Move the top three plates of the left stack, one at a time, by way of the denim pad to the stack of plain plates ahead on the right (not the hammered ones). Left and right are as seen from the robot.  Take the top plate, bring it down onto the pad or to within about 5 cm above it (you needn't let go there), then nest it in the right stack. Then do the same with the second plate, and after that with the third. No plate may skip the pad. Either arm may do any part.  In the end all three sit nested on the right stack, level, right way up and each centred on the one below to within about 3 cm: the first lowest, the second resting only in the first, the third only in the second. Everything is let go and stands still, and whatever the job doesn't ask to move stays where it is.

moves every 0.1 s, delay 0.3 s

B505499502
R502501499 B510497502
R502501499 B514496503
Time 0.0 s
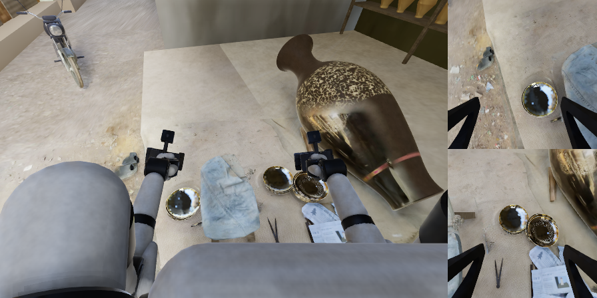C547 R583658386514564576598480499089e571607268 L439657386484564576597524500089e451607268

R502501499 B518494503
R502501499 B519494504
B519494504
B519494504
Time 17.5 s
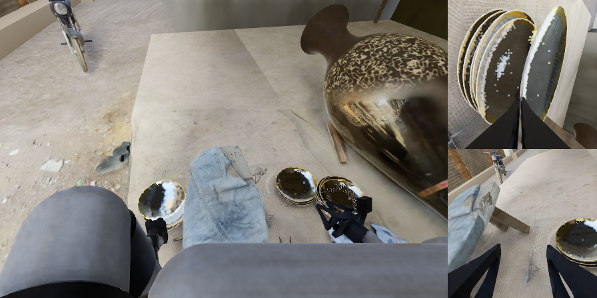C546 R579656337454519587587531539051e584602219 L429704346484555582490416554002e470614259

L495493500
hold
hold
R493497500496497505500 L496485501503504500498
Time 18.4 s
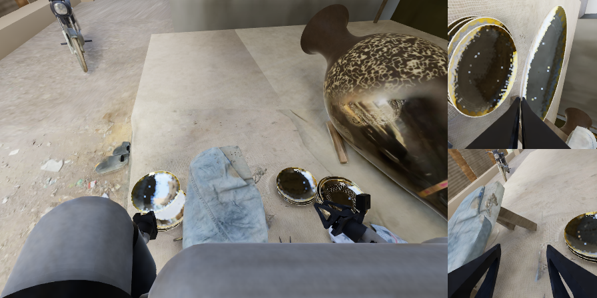C546 R575655337449522583582541539051e586601218 L424688346493549587496413548002e470615251

R489495500492497507500 L488463502505511502498
R488494500493497507500 L487463502505511502498
R488494500492497507500 L490461502505512503498
R487492502491497507500 L494458505505514503498
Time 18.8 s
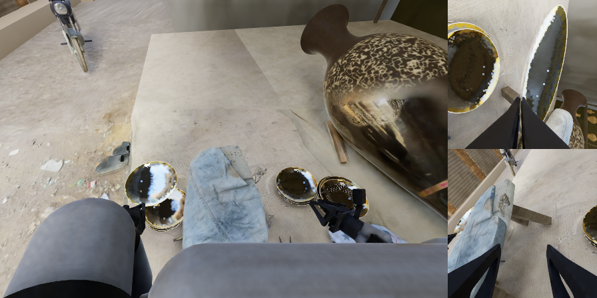C546 R569652336442525578574556537051e589600219 L420673347508542590506409542002e463614247

R489492503493497506500 L495464505505512502498
R487492503492497506500 L505468503504512502498
R485492502489497508500 L517469501503515502498
R488492503493498505500 L515478501502511501498
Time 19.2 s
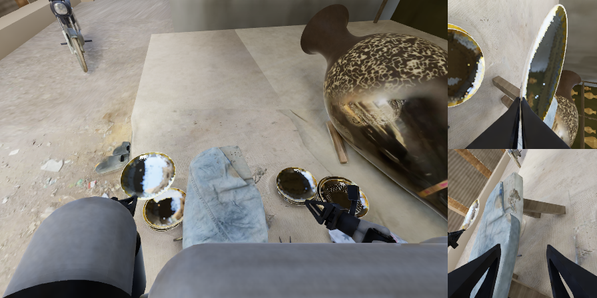C546 R565651335437528572567567533051e590599220 L418661347521539590514408536002e456613246

R490494504495498504500 L519489499501509502498
R487497501492498505500 L529494498500510502498
R485496502491498505500 L538494497500513501498
R484495503491499505500 L536497496499511502498
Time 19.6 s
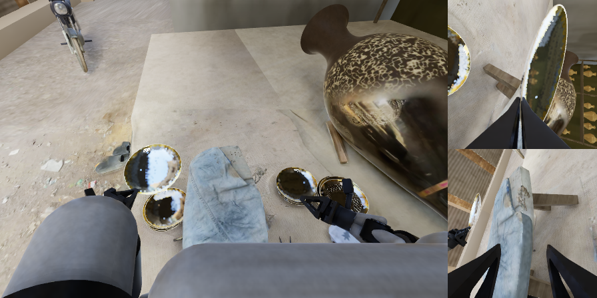C546 R560648336432531567560576526051e592599223 L423652347534536587521407531002e452612245

R482495504491499505500 L536499496498510503498
R481496504491499505500 L538501496498510502498
R488496504495500503500 L525501498499506501498
R487498505495501503500 L523500497499506501498
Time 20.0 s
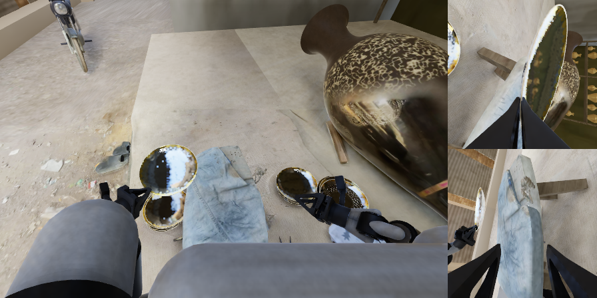C546 R555647335429535561554582516051e592599226 L436649346546538580528408528002e453612243

R482501503492501504500 L529500497499508502498
R477500504491500505500 L540500497499511502498
R487499505495501503500 L525500498500506501498
R486502505494502502500 L523500498499506502498
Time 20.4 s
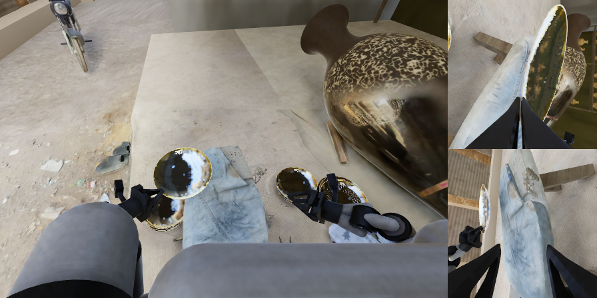C546 R549647335427538556551586507051e591601230 L447650345553541574532409527002e455613241

R480506504491502503500 L529500497499508502498
R473505505490501504500 L540499497499511502498e499501497
R485502506494501502500 L524499498500506501498e496500496
R485503508496502502500 L521502499500505502498
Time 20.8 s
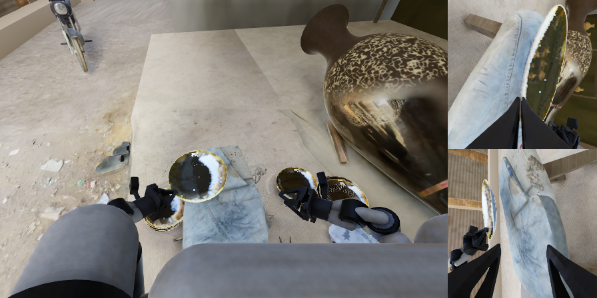C546 R541647336426541553547588498051e588604233 L459650344560543567537410524002e457613241

R482507508495502502500 L523503500499506502498
R477508507494501503500 L532504499499508502498
R489504508497502501500 L517501502500504501498
R493503509 L512502504500503501498
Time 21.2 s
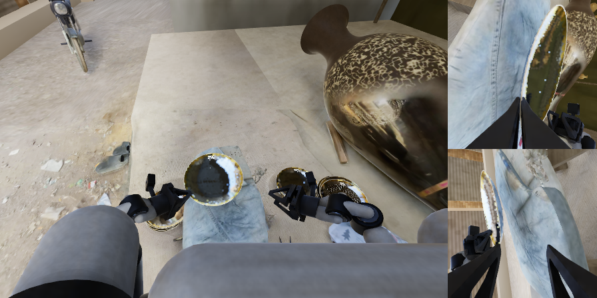C546 R534648337425544549545589489051e584607237 L471650342567545560540411522002e457614240

R492504508 L513504504500503501498
R491505507e503499509 L515506504499503500498
R496505507e506498508 L510507503499502500498
R498505505 L507504504e497500504
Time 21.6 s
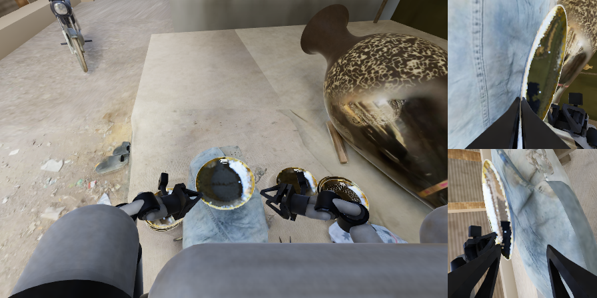C546 R528650339424545548543589485051e581608240 L479652342570547554543412520002e457614241

R500505504 L505501504
R497505504 L501500503
R495505505 L499499503
R494506506e504499509 L499499503
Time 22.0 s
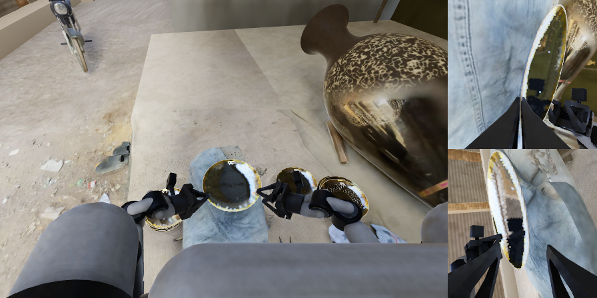C546 R526651340425545548543589484051e581608242 L484654342572548551544412520002e457614242

R493504507e505498510 L499499503
R497504505 L499499503
R500504504 L500499503
R500503503 L500499502
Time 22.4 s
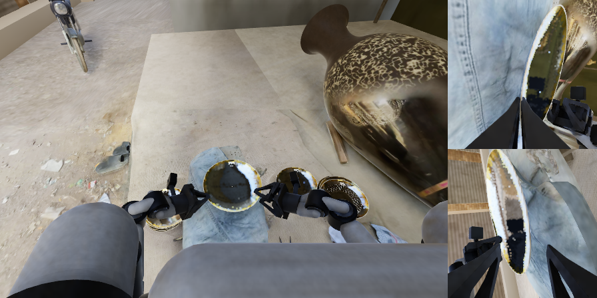C546 R524652341425545548543589484051e581608243 L484654342571548551544413520002e457614242

R500503502
R500502502
R501503502
R501503502
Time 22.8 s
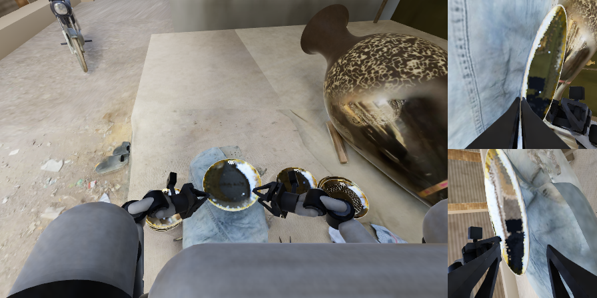C546 R524652342425545548543589484051e582608244 L484654343571547552544412519002e457614243

R500502501
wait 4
R499501501499500501460
R499501501499500501460
R500501500499500500462
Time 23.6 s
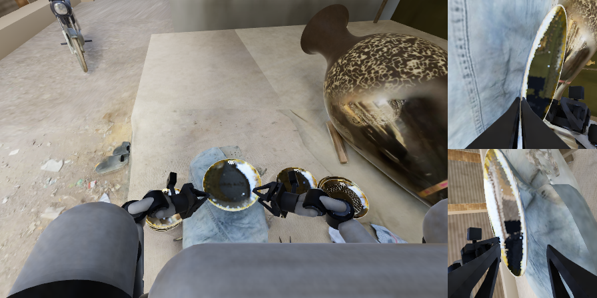C546 R524653342425545548543589484051e582607244 L484654343571547552544412519002e457614243

R500500500500500500482
hold
hold
hold
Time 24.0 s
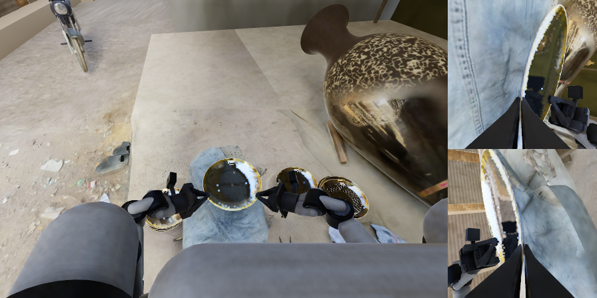C546 R524653343425546548544588484003e582607245 L484654343572547552544412519002e457614243

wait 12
L499502500500500500540
L499501500500500500540
L494497496500500500540
L488494492500500501520
R513497501501499500498e515493503 L482492489500500501507
R526493503502498500498e524487505 L480494487499499501500
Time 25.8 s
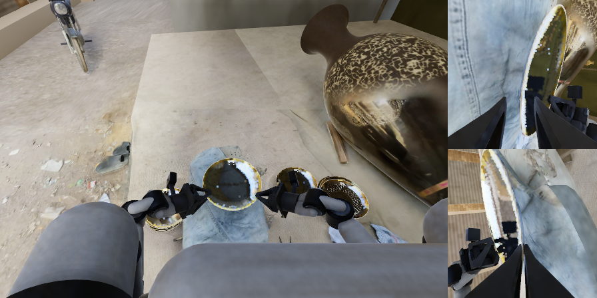C546 R524653343425546548543589484003e583607245 L484653343572546552543412519036e457614242

R539495505502500498498 L477498491499496500500
R542495508502503498498 L477501495499494499500e489497490
R535498503501503499498 L479503497499494499500e487497491
R534502501500506500498 L478506499499493500500
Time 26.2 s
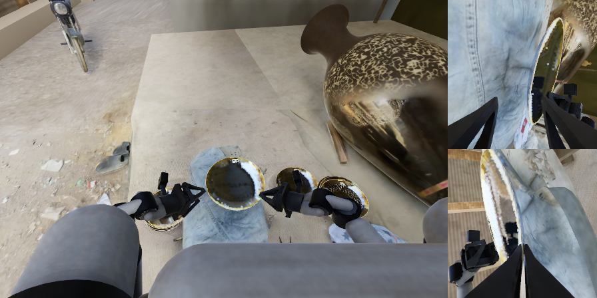C546 R529651343424544548542590485003e587605245 L477649340571546554542411519049e456613240

R536506500500510501498 L478508501498492499500
R538507501500511502498 L478507501499492498500
R538507502500512502498 L478506502499491498500
R539506503500512501498 L478506503500491498500
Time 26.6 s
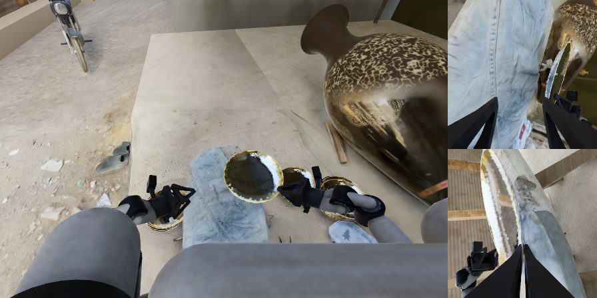C546 R544649346428542555541590484003e592602243 L470649340567545559540411523049e453612237

R540505504501512501498e505497491 L479507502499491498500e499500497
R538505503501511501498e505497492 L478507502499491498500
R540506503500512501498 L479507502499492498500
R540504504500512501498 L477508502500491499500
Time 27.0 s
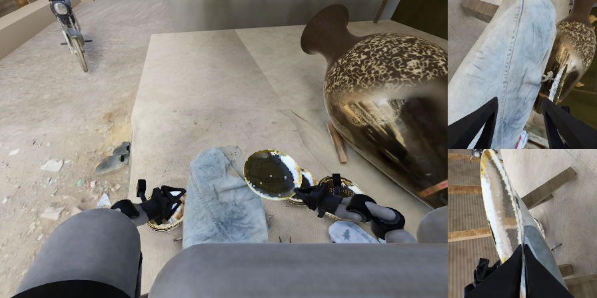C546 R559651347437540567534591478003e592602238 L462651341562544565535410527049e453612237

R539505504501512501498 L478506503500491498500
R538504505502513501498 L478507502500491499500
R536505505501512501498 L480508502500491499500
R535508505501514501498 L478508503500490499500
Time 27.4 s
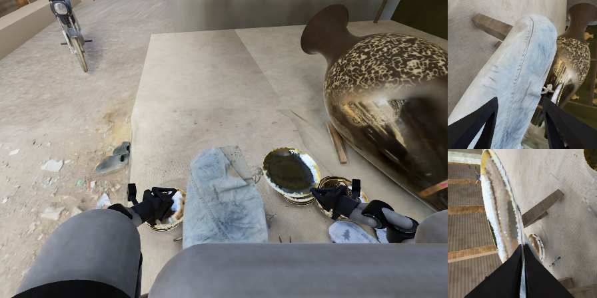C546 R574653348448539576529592473003e592601235 L454653342555543571530410531049e453612236

R536511507501517501498 L475512502499488498500
R524507505501512501498 L482509502500492499500
R517513504500511501498 L483508502500492499500
R519517507499515501498 L479511503500489499500
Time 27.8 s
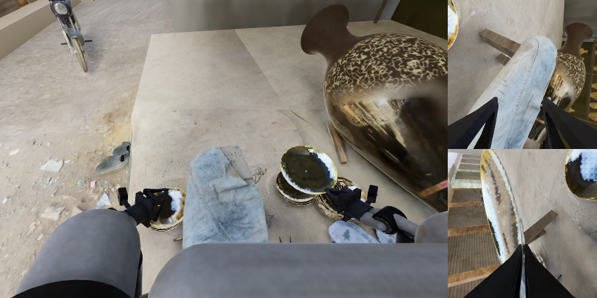C546 R588656350462537585522593469003e590603234 L446655343547542578524409535049e454613236

R516525508498518500498 L474515503499487500500
R507530506497518500498 L475515503499487500500
R498532507496517500498 L476514504500487500500
R495533508496517500498 L476514503500487500500
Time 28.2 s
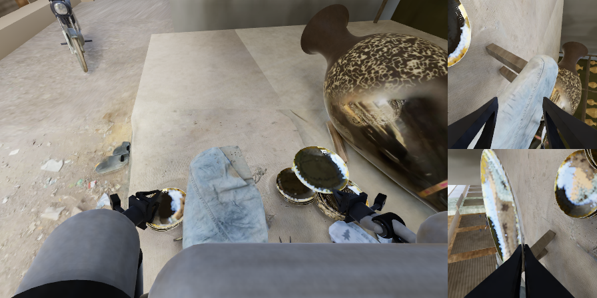C546 R597662351480537591512593465003e585606235 L439659344537542583518409538049e456613237

R491533508496516500498 L479515503499488500500
R488531508496515501498 L480514503499489500500
R490521507497510500498 L486510502500492500500
R491518508498509500498 L487510501499492500500
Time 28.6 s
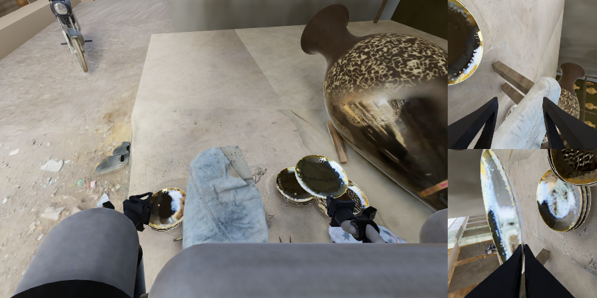C546 R596676353502542591501591458003e575611238 L431664345523542588511409541049e459614238

R494519507498510500498 L486511501499492501500
R493518508498509500498 L487511501499493501500
R491513507499506500498 L490508500499495500500
R496508507500505499498e486502513 L492506501500495500500
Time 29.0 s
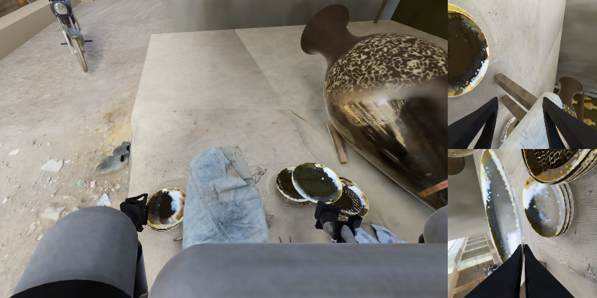C546 R592686353516547587491588454003e566614243 L426668346513543589506410543049e461614240

R497506507500504498498 L491506500500495501500e507502507
R498505507500504499498 L492507499499496501500
R499504506500503499498 L494506500499497500500
R499503506500502498498 L496505501500498500500
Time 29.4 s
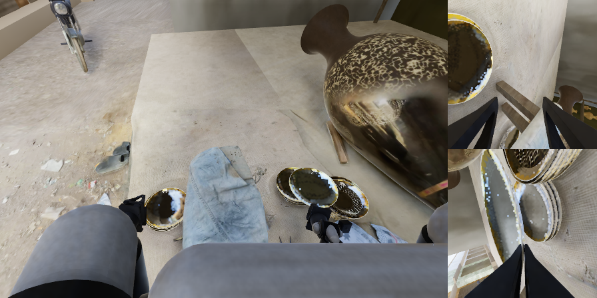C546 R589693354524550584485587453003e560615249 L423671347507544590503410544049e462614242

R499503505500502498498 L495505500499497500500
R499504505500502498498 L494505499499497500500
R499503506500502499498 L494505499499497501500
R500500506 L494504498
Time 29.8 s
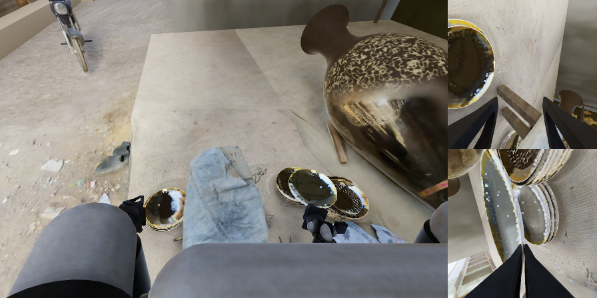C546 R588696355528551582482586453003e557615252 L421672347504544590502410544049e463615244

R501497505 L496504498
R503496505 L497503499
R503496504 L497503498
R503496504 L497503498
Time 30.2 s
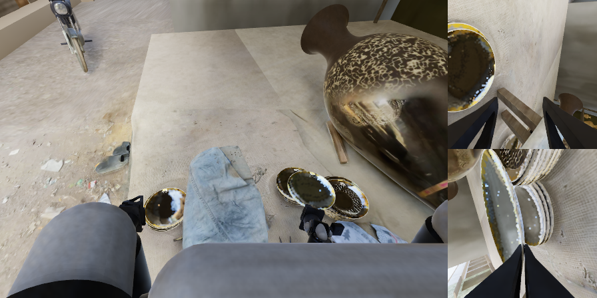C546 R586699355530552580480585452003e556614254 L420673347501544590501410544049e464615244

R503496504 L497503498
R502497504 L498502499
R502497504 L499502499
R502498502
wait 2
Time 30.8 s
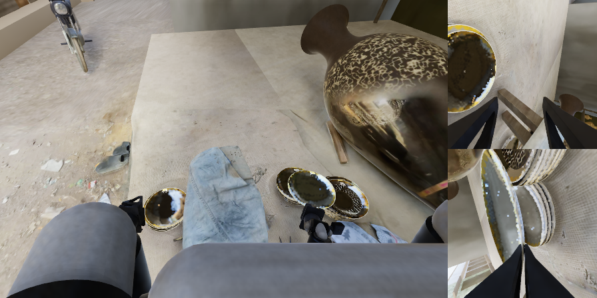C546 R587698355530551581481586453003e556614254 L420673347501544590501410544049e464615244

R500502499
R500502499
R500502499
R500502499
R500502499
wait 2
R500502499
B500494505
B500489510
B499484514
B499481516
B499481517
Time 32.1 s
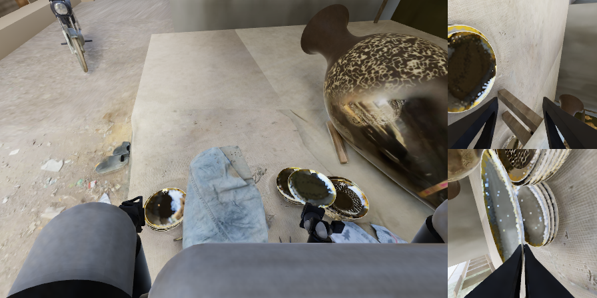C546 R587697356530551581481586453003e557614255 L420673347500544590501410544049e465615244

B499481517
B499481517
B499481517
B499480516
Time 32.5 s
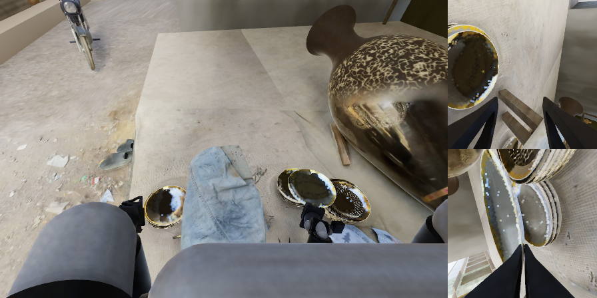C547 R591695351530551581481586453003e561612250 L424671342500544590501410544049e469613239

B499480516
B499480517
B499480517
B499481517
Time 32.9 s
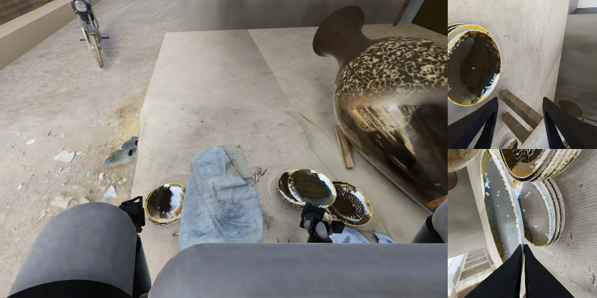C546 R587694353530551581481586453003e557611252 L420670344500544590501410544049e465611241

B499481517
B500481517
B500481517
B500480517
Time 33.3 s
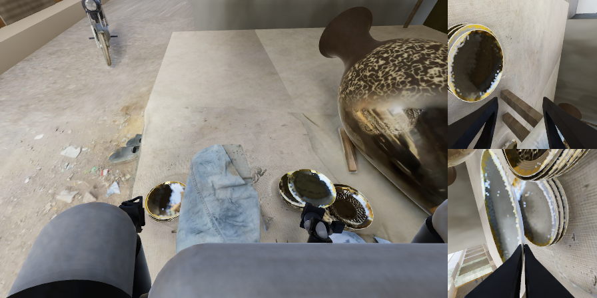C546 R590694353529550581482586453003e561611251 L423670342500544590501410544049e469612239

B499480517
B499480516
B499480517
B499480517
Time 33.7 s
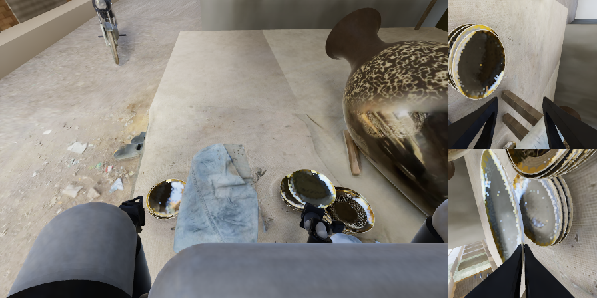C546 R588693350530550581482586453003e558610248 L421669340500544590501410544049e466611237

B499480517
B499481517
B499481517
B499481517
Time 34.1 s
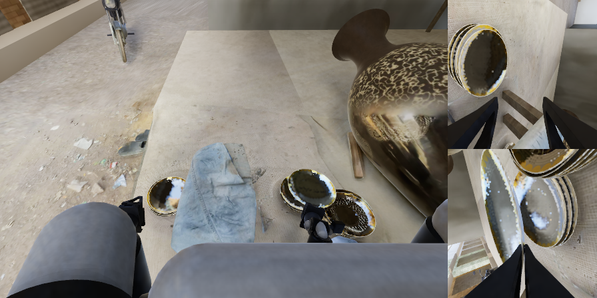C546 R585693351529550581482586453003e555610249 L418669340500544590501410544049e463611238

B499481517
B499480517
B499480516
B499480517
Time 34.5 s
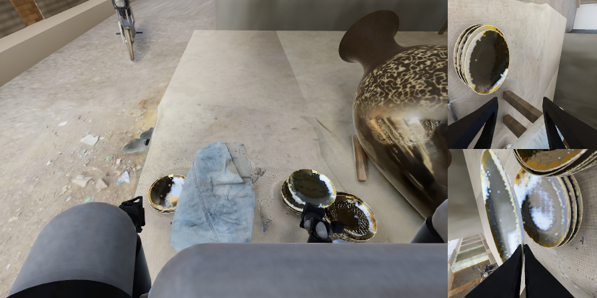C546 R592693353530550581481586453003e561610252 L425669343500544590501410544049e469611241

B499480516
B499480517
B499480517
B500485512
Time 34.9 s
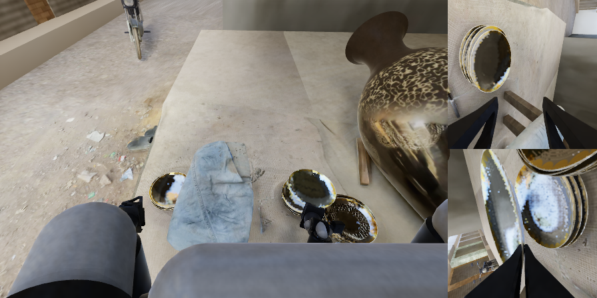C546 R591693357529550581482586453003e562610255 L424669345499544590500410544049e470611243

B500490507
hold
hold
hold
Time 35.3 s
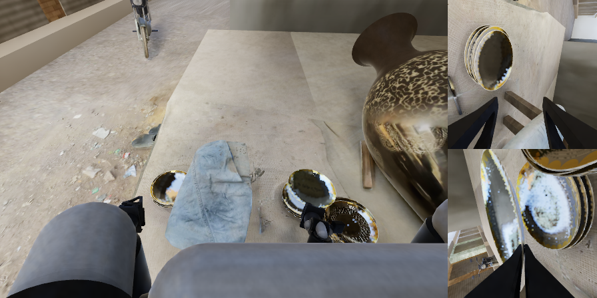C547 R587693350530550581481586453003e556610249 L420669341500544590501410544049e464610238

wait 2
R496510509495498498498
R493519518491496497498
R494510519494497498498
R495503523498497499498
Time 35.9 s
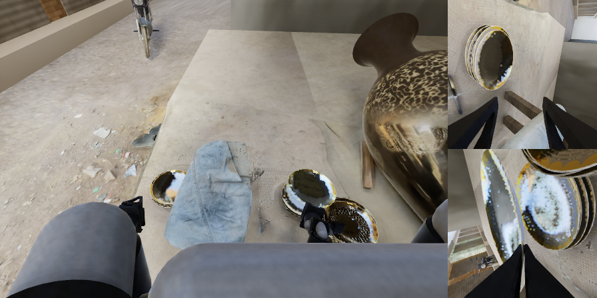C547 R587694350530551580482586452003e556610250 L420669341500544590501410544049e464610238

R497509519498498498498
R496514513496498499498
R497509512
R498502517
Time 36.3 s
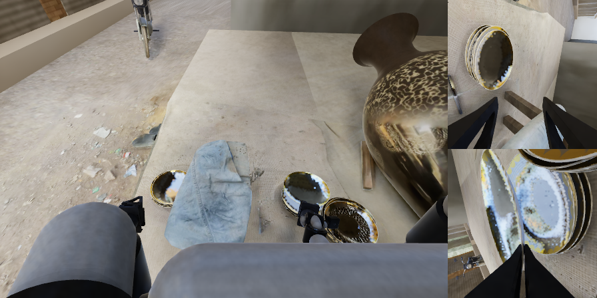C547 R585701354528558577487581443003e559606262 L420669341500544590501410544049e464611238

R497504515502499500498
R496508507 L501502500
R497508504 L501502499
R498508503
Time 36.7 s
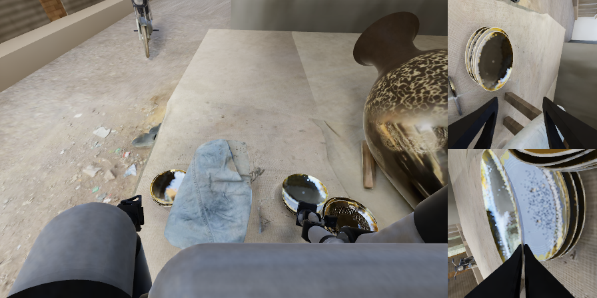C546 R590707361527560575489579440003e566603280 L424670343498545590501410545049e471614241

R498508503499499500498 L500497501
R498508503
R499504503
R500501504
